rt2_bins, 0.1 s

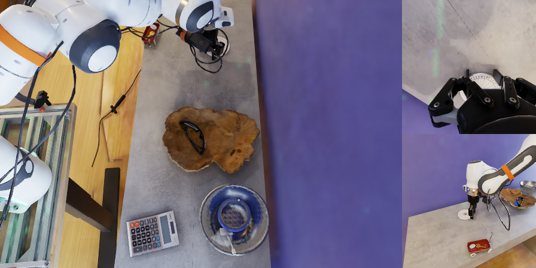R 574 504 9, 2 4 -100, -70 71 1, 61. Camera 492 -321 937, 3 45 -89, 100 -7 0

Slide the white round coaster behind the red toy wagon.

0 128 129 128 128 128 128 78
